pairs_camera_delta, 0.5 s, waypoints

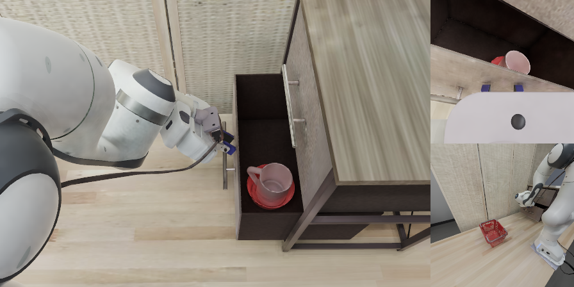R 30 -1 770, 80 44 41, 8 58 -81, 33. Camera 868, -2 -51 -86

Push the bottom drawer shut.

position x=+80 y=-8 z=+4 rotation rx=-0.1 ry=+0.3 rz=-1.1 grip=+1
